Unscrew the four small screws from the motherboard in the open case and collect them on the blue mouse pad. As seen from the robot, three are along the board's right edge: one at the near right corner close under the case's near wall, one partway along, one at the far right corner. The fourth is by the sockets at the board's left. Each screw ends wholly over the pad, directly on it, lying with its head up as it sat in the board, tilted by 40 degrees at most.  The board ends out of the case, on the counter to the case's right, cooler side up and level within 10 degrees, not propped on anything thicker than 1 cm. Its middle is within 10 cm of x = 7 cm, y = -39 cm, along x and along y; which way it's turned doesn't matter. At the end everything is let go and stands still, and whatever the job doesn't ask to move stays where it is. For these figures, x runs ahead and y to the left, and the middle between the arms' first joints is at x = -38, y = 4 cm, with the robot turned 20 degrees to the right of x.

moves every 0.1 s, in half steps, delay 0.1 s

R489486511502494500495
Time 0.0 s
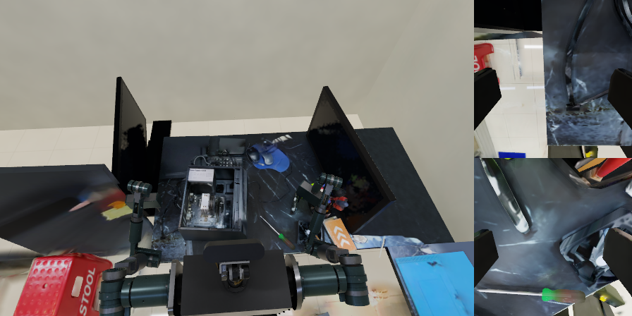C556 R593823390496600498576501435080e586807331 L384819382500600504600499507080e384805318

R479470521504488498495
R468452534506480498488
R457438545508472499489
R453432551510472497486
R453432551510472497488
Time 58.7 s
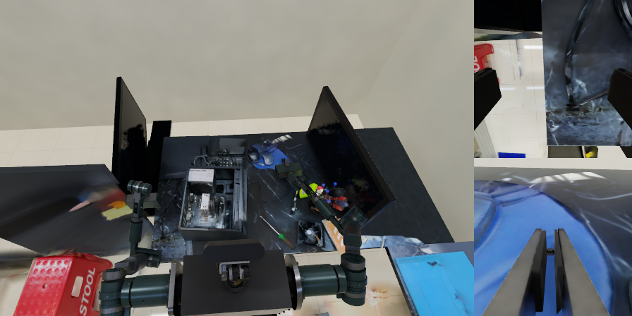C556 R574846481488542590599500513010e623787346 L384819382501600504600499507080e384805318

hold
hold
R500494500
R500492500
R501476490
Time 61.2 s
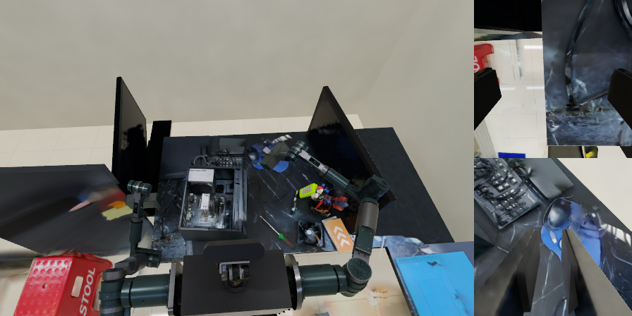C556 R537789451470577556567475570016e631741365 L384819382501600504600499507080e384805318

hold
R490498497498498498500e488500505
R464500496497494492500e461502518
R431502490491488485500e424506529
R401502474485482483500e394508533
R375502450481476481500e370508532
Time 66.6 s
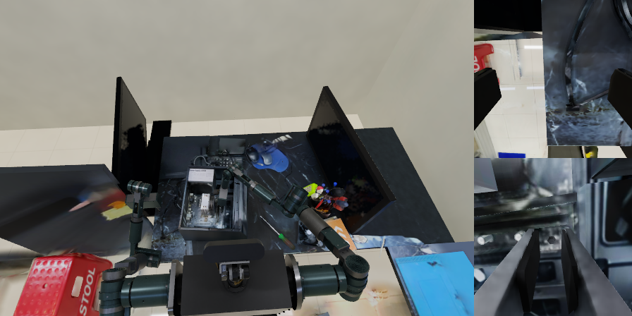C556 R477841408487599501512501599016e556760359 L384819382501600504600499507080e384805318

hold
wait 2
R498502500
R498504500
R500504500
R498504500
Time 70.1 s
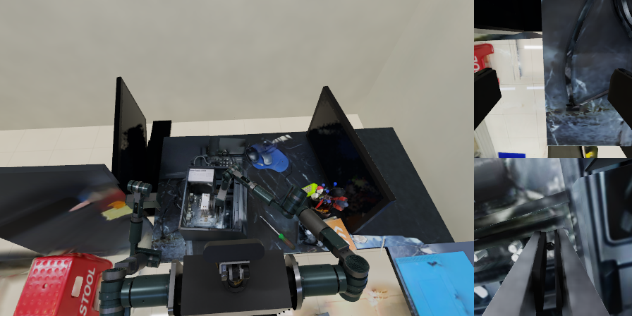C556 R476843409488599503526501597005e555761358 L384819382501600504600499507080e384805318

hold
R500500500500488500504
R500500500500474500500
R500500500500470500500
R500500500500470500500
R500500500500470500500
R500500500500470500500
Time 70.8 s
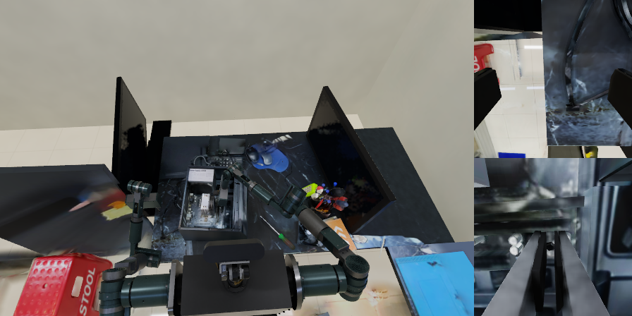C556 R476843409487599499502501600005e554759358 L384819382501600504600499507080e384805318

R500500500502484500514
R500498500502496500509
hold
hold
hold
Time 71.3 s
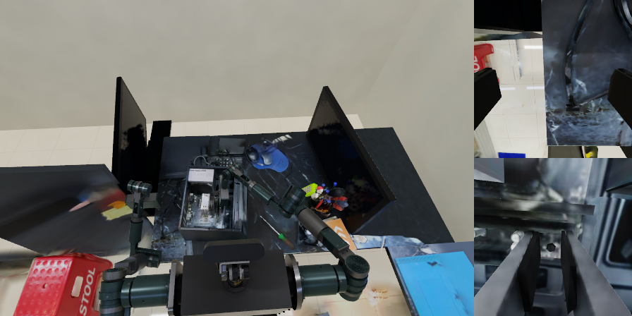C556 R476843408487599499491500600015e553758358 L384819382501600504600499507080e384805318

hold
R500500500500514500500
R500500500500526500500
R500502500500528500500
R500500500500530500500
R500500500500530500500
R500500502500528500500
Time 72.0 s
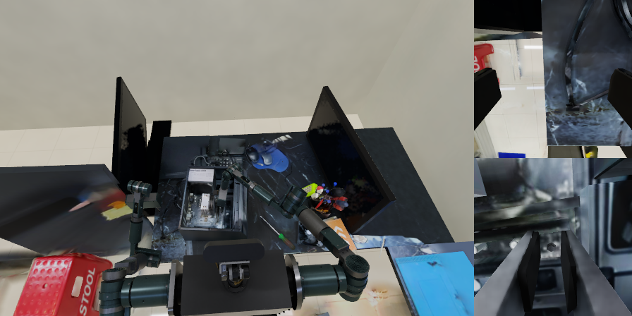C556 R476843409487599502517500599015e555760358 L384819382501600504600499507080e384805318

R500500500500516500495
R500500500500504500495
R500500500500500500494
R500500500500500500494
R500500500500500500495
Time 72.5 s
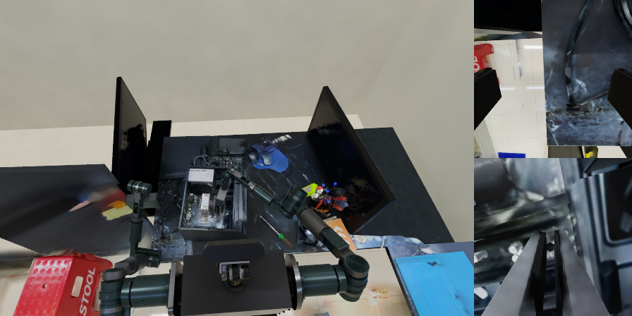C556 R476843409488599503526500596005e555761358 L384819382501600504600499507080e384805318

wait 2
R500500500500486500504
R500500500500472500500
R502500500500472500500
R500500500500472500500
R500500500500470500500
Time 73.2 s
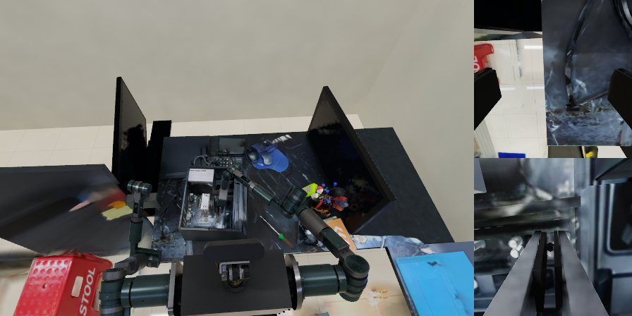C556 R476843409487599501508500600005e555760358 L384819382501600504600499507080e384805318

R500500498500470500500
R500500500500484500514
R500500500500498500509
hold
hold
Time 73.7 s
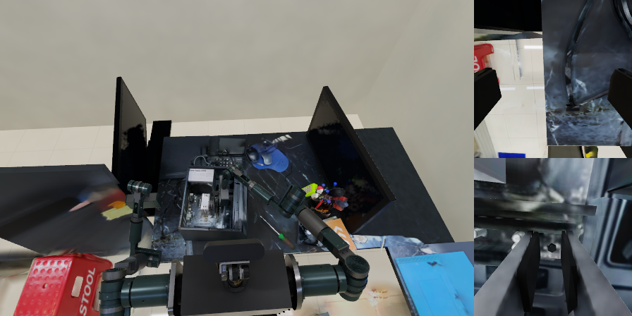C556 R476843408487599499491500600015e553758358 L384819382501600504600499507080e384805318

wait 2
R500500500500514500500
R500500502500526500500
R500500502500528500500
R500500500500530500500
R500500500500530500500
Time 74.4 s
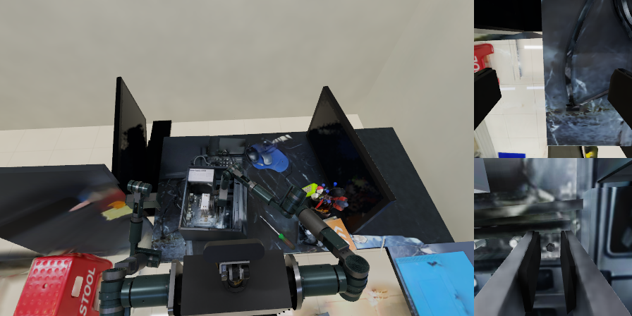C556 R476843409487599501511500599014e554760358 L384819382501600504600499507080e384805318

R502500500500528500500
R500500500500514500495
R500502500500502500495e496508496
R500500500500500500494
R498500498498500500495
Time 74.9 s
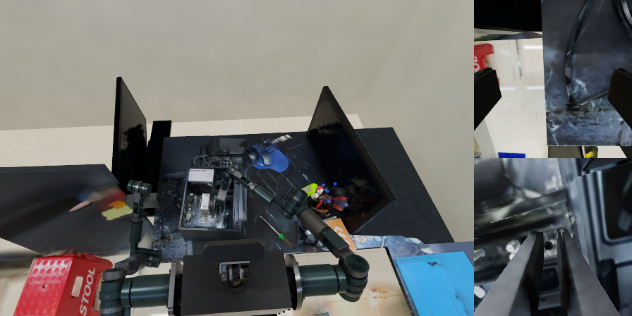C556 R476843409488599504526500597008e555762358 L384819382501600504600499507080e384805318

hold
hold
hold
R500500500500488500504
R500500500500474500500
R500500500500470500500
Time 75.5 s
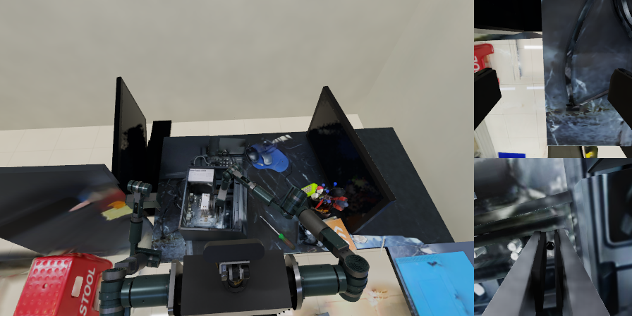C556 R476843409488599502519500598005e555761357 L384819382501600504600499507080e384805318

R500500498500470500500
R500500500500472500500
R500500500500472500500
R500500498500484500514
R500500500500496500509
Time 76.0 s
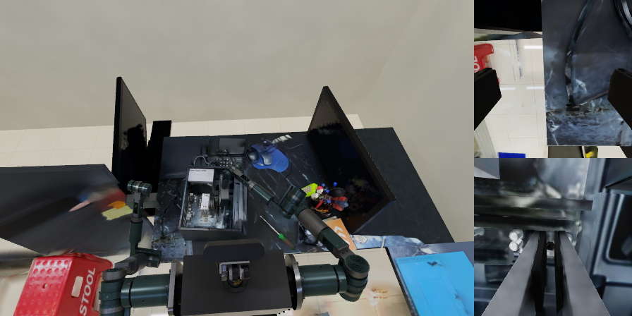C556 R476843409487599499493500600010e553759357 L384819382501600504600499507080e384805318

hold
hold
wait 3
R500500500500514500500
R500500500500528500500
R500500500500528500500
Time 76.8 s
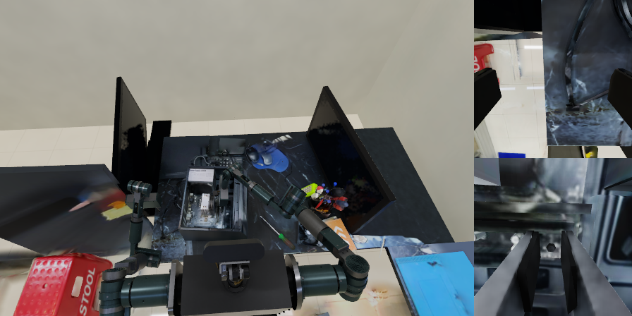C556 R476843408487599500499500600015e553760357 L384819382501600504600499507080e384805318

R500500500500528500500
R500500500500530500500
R500500502500530500500
R500500500500516500495
R500500500500502500495
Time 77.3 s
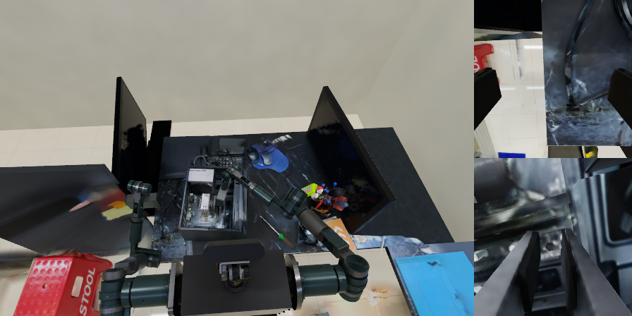C556 R476843409488599503526500597013e555762357 L384819382501600504600499507080e384805318

R500500500500500500494
R498500500500500500494
R498500500500500500495
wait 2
R500500500500486500504
R500500500500472500500
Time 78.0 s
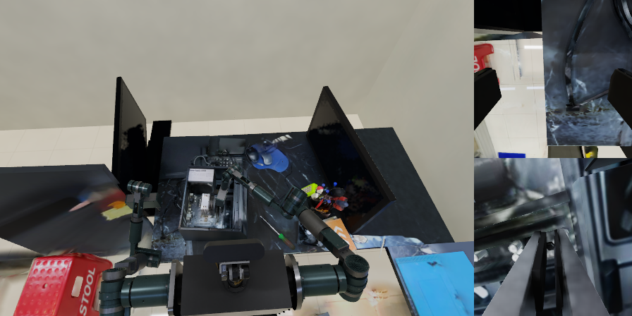C556 R476843409488599503524500597005e555761357 L384819382501600504600499507080e384805318

R500500500500472500500
R500500500500472500500
R500500500500470500500
R500500498500470500500
R500500498500484500500
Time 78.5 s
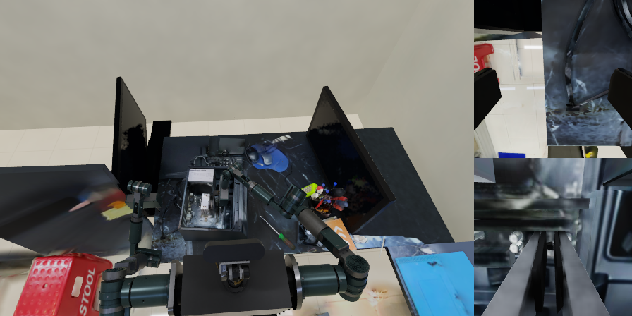C556 R476843409487599499496500600005e553760357 L384819382501600504600499507080e384805318

R500498500
hold
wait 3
R500496500500506500500
R500492500500512500500
R500494502500508500500
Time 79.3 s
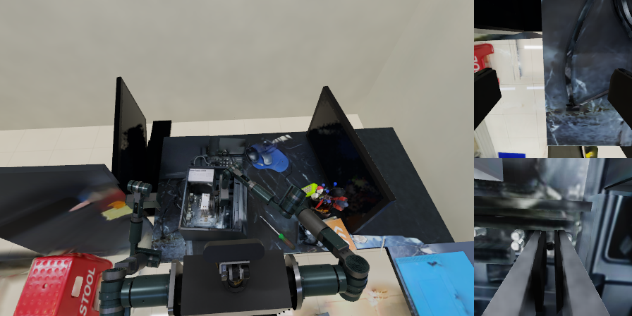C556 R476842409487599499495500600005e553759357 L384819382501600504600499507080e384805318

hold
hold
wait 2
R502494500500508500500
R504488500500516500500
R506458498500518500500
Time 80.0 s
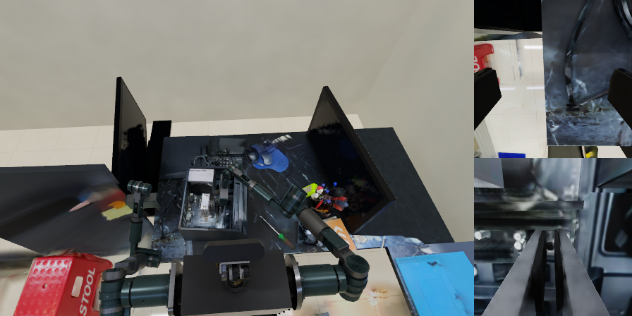C556 R476841409487599500501500600005e555759358 L384819382501600504600499507080e384805318

R510430497500520500500
R510412499500512500500
R508400499
R506396496
R508396497
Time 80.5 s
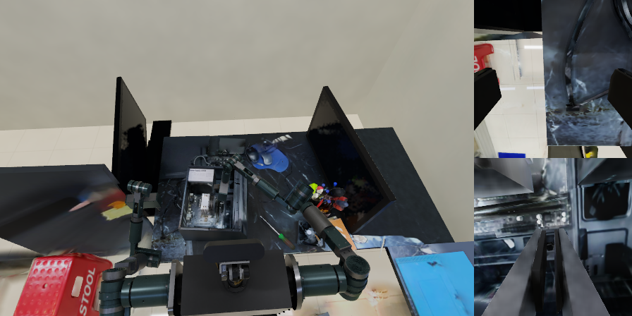C556 R479820407488599500512501599005e561756362 L384819382501600504600499507080e384805318

R512398503502502502500
R516398505502504502500
R534412526504516504500
R553426547508528506500
R563436556508534506500
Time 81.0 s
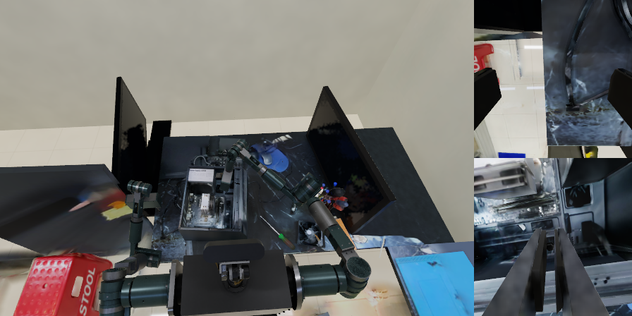C556 R485794410485599504521500598005e567747367 L384819382501600504600499507080e384805318

R565438556508534506500e559472520
R565438556508534506500e557470518
R566438560508534506500
R564440558508534506500
R565438556508534506500
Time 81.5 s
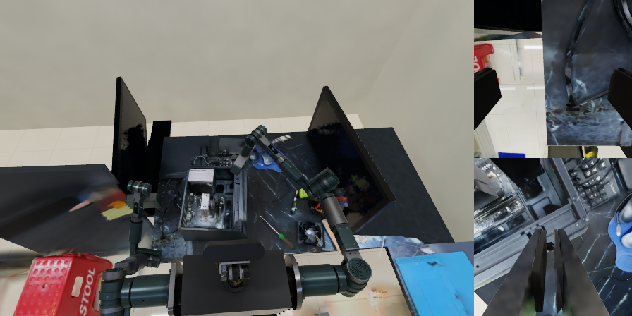C556 R502777425482597515552496585005e581741372 L384819382501600504600499507080e384805318

R553448545506528506500
R544460537506522504500
R530472526504514502500
R519480517502510502500
R509492509
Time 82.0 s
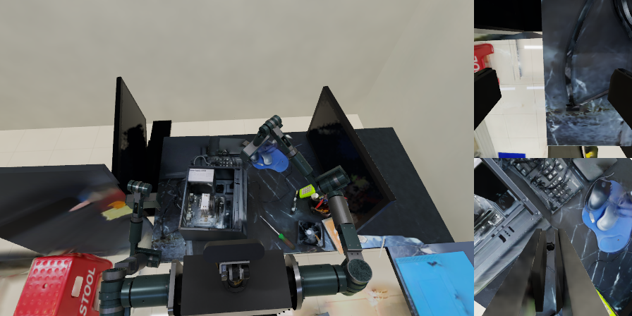C556 R514766435483596524569494572005e588736373 L384819382501600504600499507080e384805318

R504498502
hold
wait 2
R501504512502502502500e500506500
R503518544503510510500e498520498
R513536585505520518500e498538498
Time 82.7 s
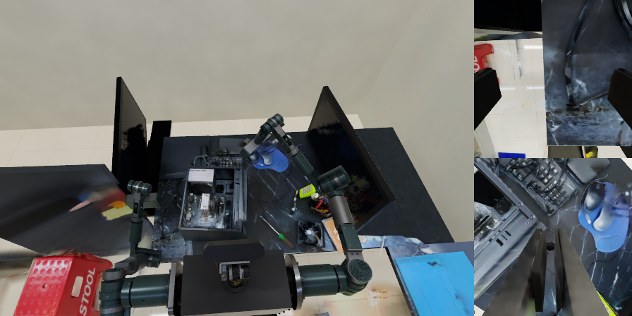C556 R515765438481595526572495569005e588737373 L384819382501600504600499507080e384805318

R535564614507530520500e496552494
R558594630507538520500e497566492
R586630632505542518500e497574488
R613662619505542512500e499576482
R631690590502540504500e499578478
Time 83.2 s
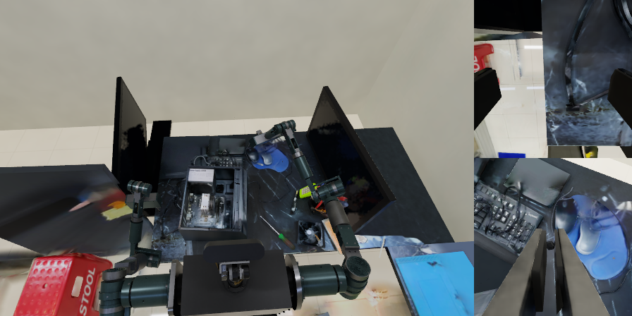C556 R531790472477588541591504542005e587752371 L384819382501600504600499507080e384805318

R635698557500536500500e499570478
R625696520496530496500e502566476
R606676497494522494500e499552478
R577636485494514496500e501540482
R545580485496508496500e501524488
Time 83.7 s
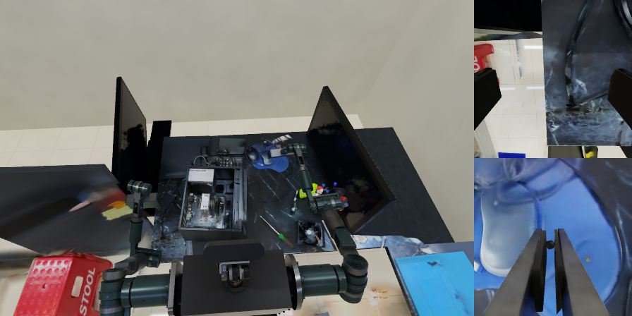C556 R564839482492589545599501515005e588768365 L384819382501600504600499507080e384805318

R514528493e502512494
R500504498
hold
hold
hold
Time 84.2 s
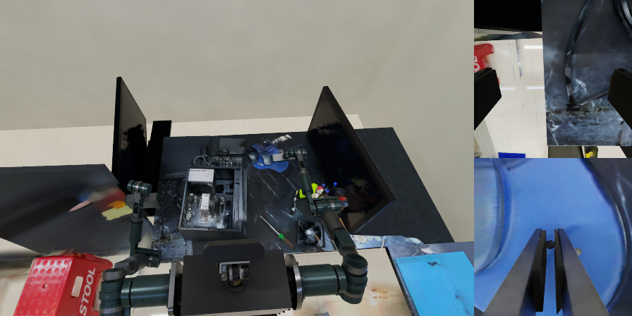C556 R568846481494589545599500513005e588771364 L384819382501600504600499507080e384805318

hold
R500502500
R500504498
R500504498
R500504498
R500504496
R502504498
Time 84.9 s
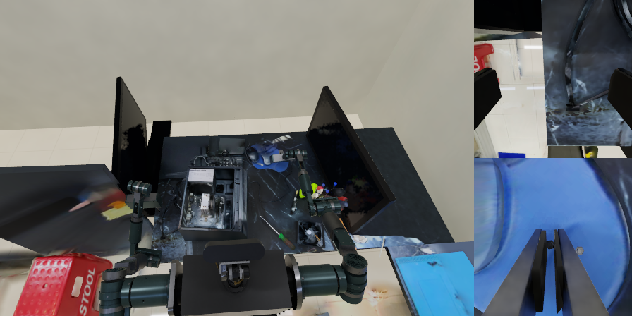C556 R567846480494589545599500513005e588772364 L384819382501600504600499507080e384805318

R502504498
R500504498
R500504498
R500504498
R502504498
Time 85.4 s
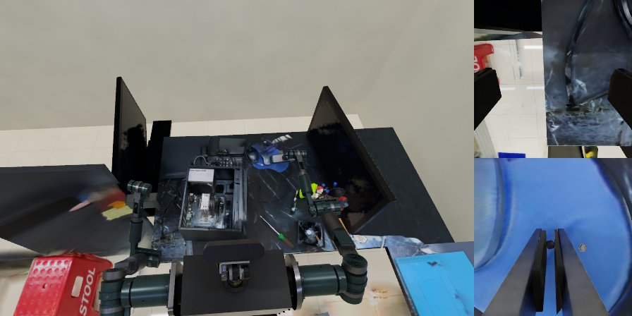C556 R567847480494589545599500513005e588773363 L384819382501600504600499507080e384805318

R502506496
R500506496
R500504498
R500504498
R500506496
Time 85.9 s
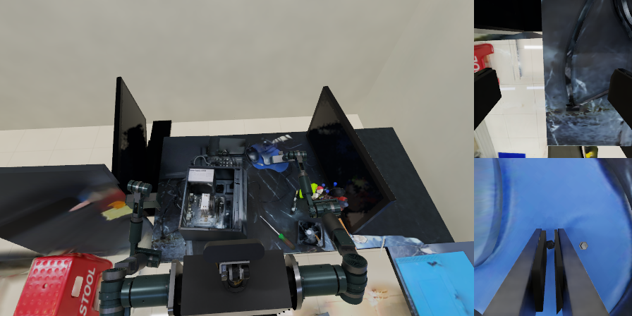C556 R567848479494589545599500513005e588774363 L384819382501600504600499507080e384805318

R500500500
R500500500
hold
hold
R500500500500500500514
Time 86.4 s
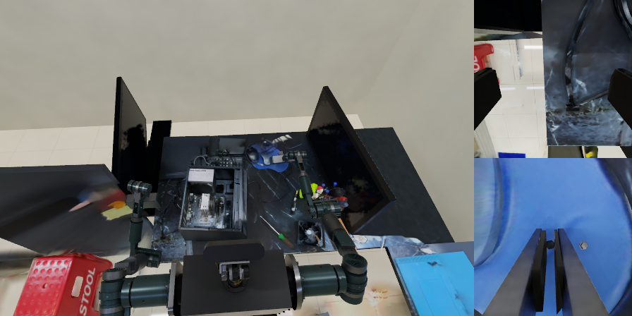C556 R567848479494589545599500513005e588774362 L384819382501600504600499507080e384805318

R500498500500500500510
hold
hold
R500496500
R500492500
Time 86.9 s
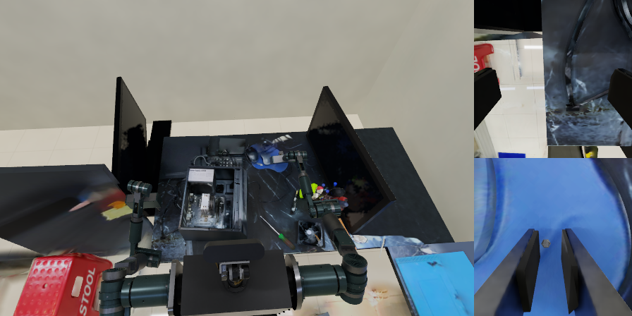C556 R567848479494589545599500513016e588775362 L384819382501600504600499507080e384805318

R500474496
R501458492
R493436482498502500500
R486420469492504501500
R472420462488506503500
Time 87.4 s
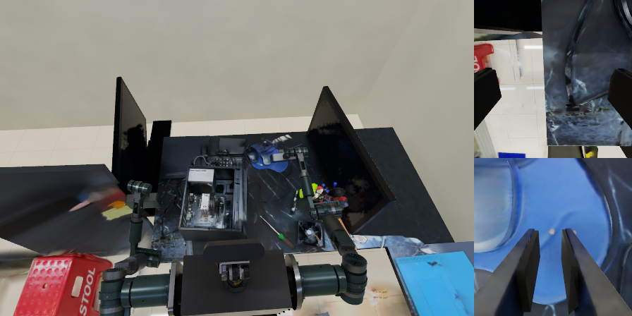C556 R566837475494590542599501512016e589777361 L384819382501600504600499507080e384805318

R463424458484508503500
R459428455482510503500
R457426457484510503500
R455426455482508505500
R457426453482508505500
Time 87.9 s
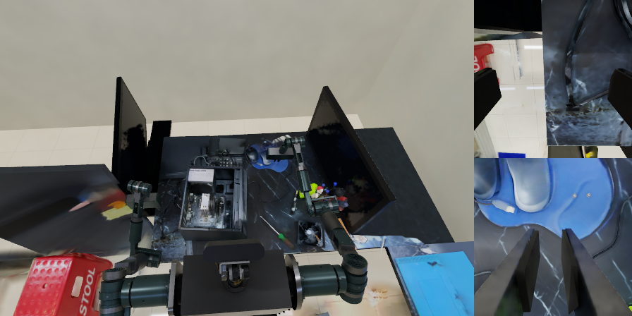C556 R557818462495596526600505503016e585771364 L384819382501600504600499507080e384805318

R464436464486508503500
R472450472490506501500
R479466481492504501500
R487478487
R494488494
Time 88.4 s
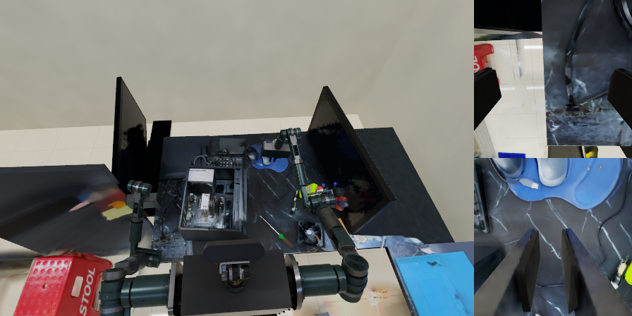C556 R549805453494599515600507496016e580763367 L384819382501600504600499507080e384805318

R498496500
hold
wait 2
R492494499e498494502
R466484494500502504500e494492502
R435472486502500506500e488490501
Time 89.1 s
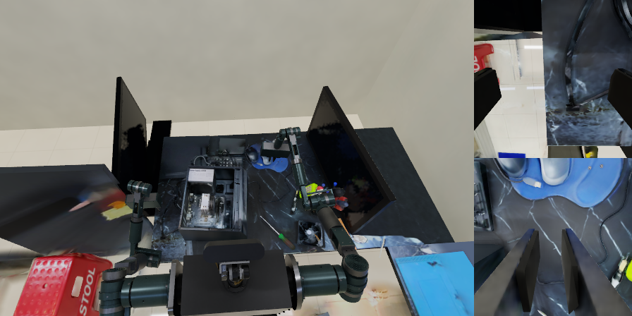C556 R547804453493599515600508495016e579762367 L384819382501600504600499507080e384805318

R407460476505498508500e484488501
R382452460505498510500e480486499
R367450442503498510500e476480500
R359450423501496510500e474476500
R360456403497496508500e472472500
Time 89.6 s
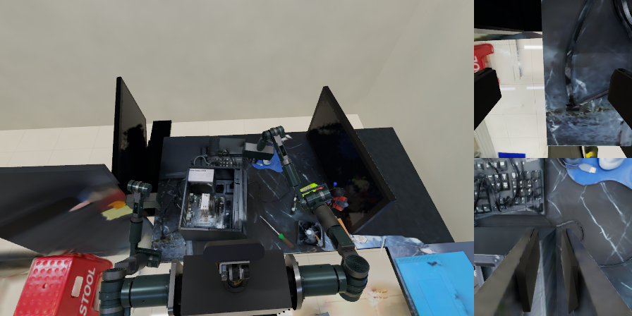C556 R517792441483597517598517496016e574758367 L384819382501600504600499507080e384805318

R367464385496496504500e472470500
R376474368492494501500e472470498
R397488359490494499500e474472498
R417500352490496495500e476474496
R441510356489498489500e478472497
